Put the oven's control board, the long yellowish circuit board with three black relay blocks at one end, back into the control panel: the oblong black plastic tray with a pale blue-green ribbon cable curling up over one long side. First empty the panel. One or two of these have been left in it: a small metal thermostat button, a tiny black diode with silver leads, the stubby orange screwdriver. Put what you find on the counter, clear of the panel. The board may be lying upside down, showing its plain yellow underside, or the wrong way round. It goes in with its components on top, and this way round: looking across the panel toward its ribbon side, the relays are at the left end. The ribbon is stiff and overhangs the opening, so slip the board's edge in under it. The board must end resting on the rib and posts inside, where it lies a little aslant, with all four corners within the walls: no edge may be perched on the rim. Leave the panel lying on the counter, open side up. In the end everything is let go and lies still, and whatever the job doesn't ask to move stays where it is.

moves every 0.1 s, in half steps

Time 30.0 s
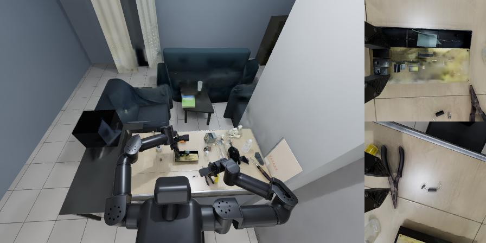C551 R545779357485597517466479592019e615698288 L489786397520596480502479402043e424695354

L500522516
L500516514
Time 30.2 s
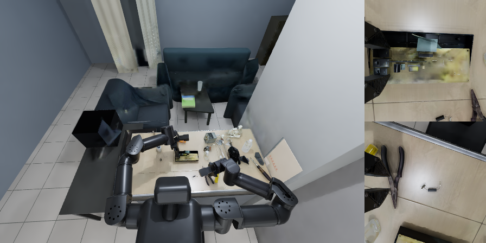C551 R545779357485597517466479592019e615698288 L489788399520596480503479402043e425697354

L500510516502500502490e508520499
L498508514e504518500
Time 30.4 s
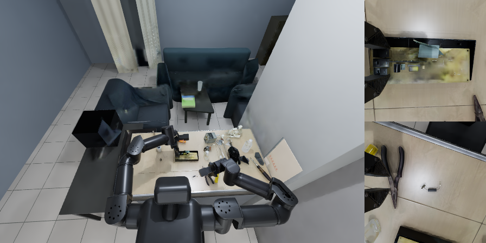C551 R545779357485597517466479592019e615698288 L488789401519596481503480402043e426698354

L504504502
L502504504506502499490
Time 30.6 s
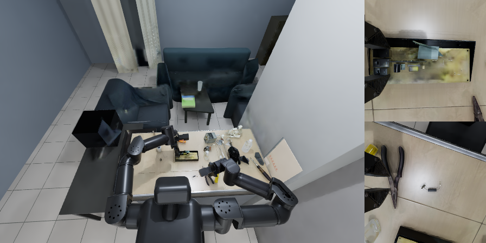C551 R545779357485597517466479592019e615698288 L489789401519596481503480402043e427699354

L503502506512502501490
L500502502512502503490
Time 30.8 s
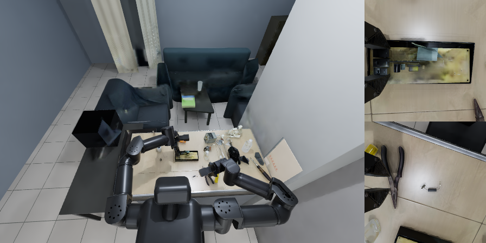C551 R545779357485597517466479592019e615698288 L489790402519597486502485401043e425699354

L502502500511502505490
L504502500511500505490
